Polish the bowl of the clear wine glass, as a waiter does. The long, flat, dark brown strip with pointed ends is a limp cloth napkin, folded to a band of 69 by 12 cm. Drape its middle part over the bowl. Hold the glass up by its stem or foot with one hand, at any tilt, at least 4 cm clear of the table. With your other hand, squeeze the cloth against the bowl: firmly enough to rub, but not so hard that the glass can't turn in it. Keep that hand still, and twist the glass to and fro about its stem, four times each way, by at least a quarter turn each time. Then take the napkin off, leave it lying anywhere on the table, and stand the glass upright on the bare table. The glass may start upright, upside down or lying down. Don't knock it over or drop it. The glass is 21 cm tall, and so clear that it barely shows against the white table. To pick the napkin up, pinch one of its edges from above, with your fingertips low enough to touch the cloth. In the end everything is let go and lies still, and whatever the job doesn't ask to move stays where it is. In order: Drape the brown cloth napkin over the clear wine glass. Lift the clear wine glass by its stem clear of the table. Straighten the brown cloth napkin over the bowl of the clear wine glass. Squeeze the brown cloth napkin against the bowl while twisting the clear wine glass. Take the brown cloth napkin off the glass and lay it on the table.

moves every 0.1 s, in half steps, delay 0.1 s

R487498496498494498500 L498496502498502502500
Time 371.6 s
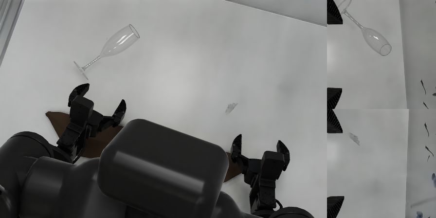C579 R571803290512560579599499485106e558712170 L461800322534556575591501459105e411714210

R474498493495488497500 L495492507496502503500
R451494487489478494493 L490484512495504505500e459492522
R433492482484472491493e551480492 L489482514491506508500e451492530
R408486479482462489485e562480496 L490478520488512512500
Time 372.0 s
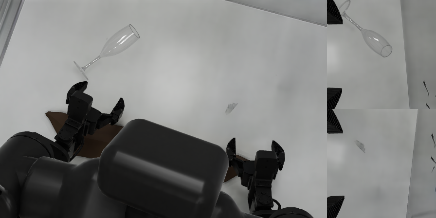C579 R565802288506565576600495496103e561711169 L459799324533560572590501457105e407714213

R391486472477452488488 L485476529486512513500
R378484469477448488483 L479472541487514515500
R375482473477446486488 L476474543483518516500
R373488474480444490485 L473480550481520518500
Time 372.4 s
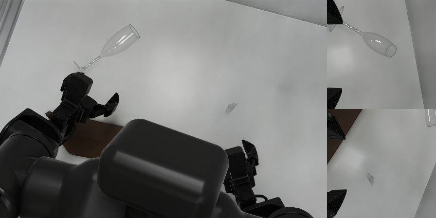C579 R544801281490578562594487531086e573709171 L456796327533573560585504448105e399715223

R374490480482444493489 L470486557481520520500
R381504476485446495487 L474496556479520518490
R382508480489446498492 L474504556479520518490
R387520475489444498489 L477516549481518516475
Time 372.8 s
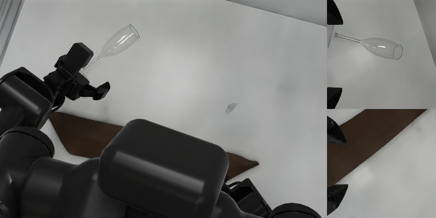C579 R519802274474586543574489566071e580718185 L450796336531586542576504435102e393718244

R391526476490444500492 L478522545482518514479
R400528479492448500489 L483528536484514511470
R407526481494452499492 L484528532488512511479
R422522485494460499491 L490526522491510508487
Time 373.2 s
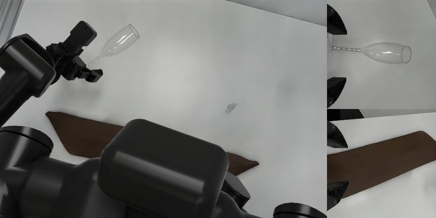C579 R497807268460589523544496590059e582727204 L446801343527593526568502426073e391717264

R437518488494466499494 L489522518493508507495
R458514494498476500500 L494516513495506505500
R473510497500484500500 L494512511496504503500
R487506496500492498500 L497506507
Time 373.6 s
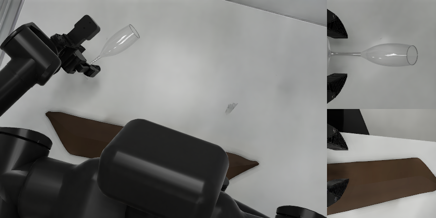C579 R486810265456589511524500597052e578731216 L445805346524595520564500423064e392716272

R494502503 L496502503
R500502502
hold
hold
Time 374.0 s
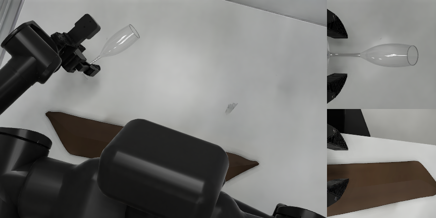C579 R484810265457590510522500598052e577732218 L445805347524595520563500423064e392716273

hold
R502506500 L501508504500500500494
R504512499 L503516506500500500494
R504522497 L507528507500500500484
R505532495 L514538508498500500487
R507534493 L514544508498500500479
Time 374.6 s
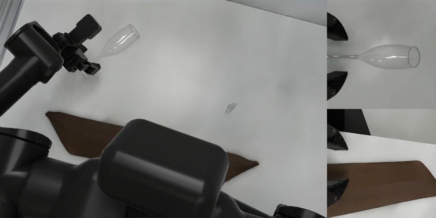C579 R485813265456589510521499598052e577732218 L445810348524595520563500422054e394717274

R505530495 L514542510500500500485
R504524497 L511536506500500500483
R502520498 L511530504500500498489
R500514500 L507522505500500498488
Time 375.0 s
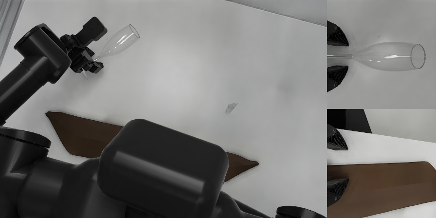C579 R486819264457590510521499598052e577732217 L448817350524595520563500422034e398720276

R500512500 L505518503500498500492
R500506500 L505508503500500500495
R500504500 L504504501
R500502500498500500460 L502500502500500500475
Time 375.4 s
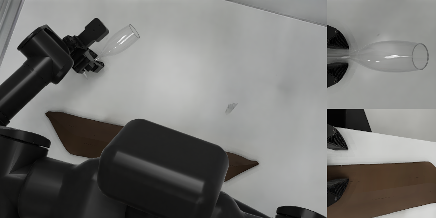C579 R485821264457590510521499598052e577732217 L448820350524595519563500422024e400721276

R500502498498500500460 L500500500500500500475
R502502498500500500460 L502500500500500500484
R503504493498500500475 L502500502500500500492
R506504499500500500487 L502500502500500500492
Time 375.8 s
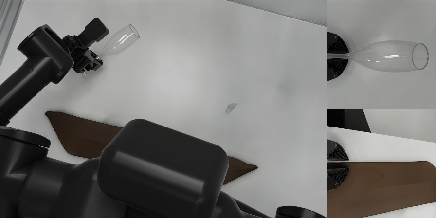C579 R485821264456589509521500598011e576732217 L448821350524595519563500422008e400721277

R506502501500500500491 L502500500500500500492
R504502499500500498491 L500500500
R502502500500500498491
hold
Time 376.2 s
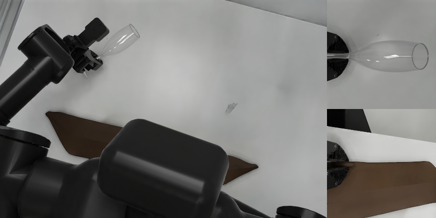C579 R485821264456589509521500598009e577732217 L448821350524595519563500422008e400721277

hold
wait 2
R502494500 L500494500
R502488500 L500490500
R501472506502498502491 L500478502
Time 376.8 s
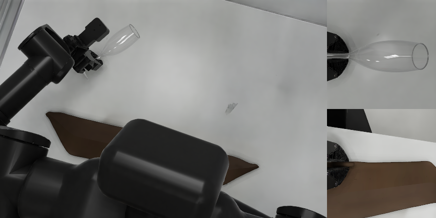C579 R486821264457590509521500598009e577732218 L449820350524595519563500422008e400720277

R498458513503494504491 L498472500
R499438525507490505491 L498460502506502499492
R502424532509488506491 L498454502510506498492
R503408538510482508491 L497446505519514494492
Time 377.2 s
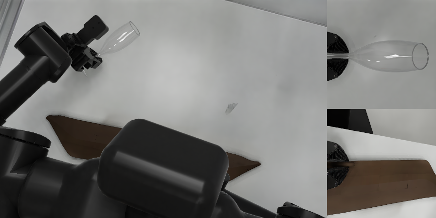C579 R488812266456589509516499599009e581730220 L449814350525595521562501422008e397718275

R509396547514478510491 L495442507529522492492
R514386562518470511491 L492442502539528490492
R517382568521464512491 L492442500547534489492
R524382581525460513491 L489446496551538490492
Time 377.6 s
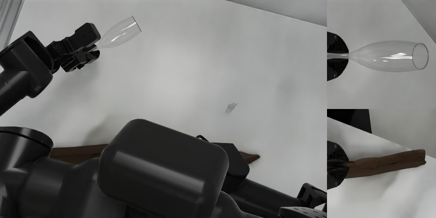C579 R491793275449586507498491600009e592724229 L449801353536585539548519414008e386710267

R529386586527456513491 L487448496555538491492
R535392595531452514491 L487452496558534493492
R535396595531450514491 L485456497558530495492
R542404600531448514491 L485460499563524498492
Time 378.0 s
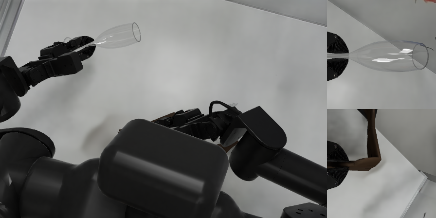C579 R496771289439579501466473590009e604713240 L449788355555559559528554420008e377700259

R540406602534446516491 L485460505565522500492
R542412602531450514491 L490464502563518500492
R535414595529450515491 L489462508567512501492
R528422582527456513491 L493462507567508501492
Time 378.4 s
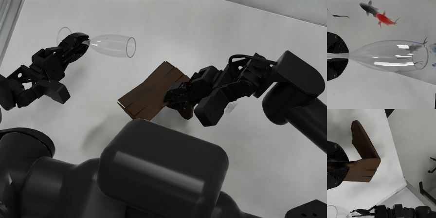C579 R504754307432572491440451563009e607704252 L447778356565526571517586453008e379704257

R524432573525462512491 L494464509567504501492
R517444558518468509491 L494466511567498501492
R514452550516474507491 L494470511564496502492
R508464533511482506491 L496476511551496502492
